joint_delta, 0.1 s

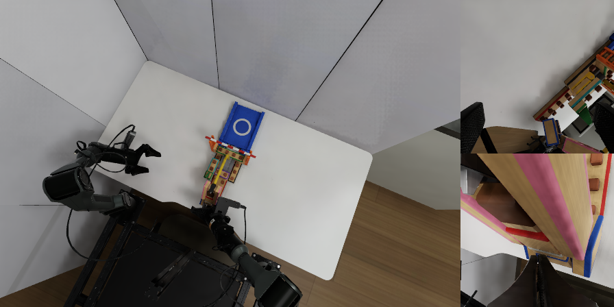R joints 69 88 -33 -53 8 119, 131 4 112, 26 54 -80, 11 -84 -53, 0. L joints 41 91 -26 -50 61 24, 200 292 97, 26 -65 -71, 74 -34 58, 98. Camera 153 -96 1151, 20 10 -97, 42 -91 0

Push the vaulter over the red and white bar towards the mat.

R500505499505511502500 L500500500500500500501
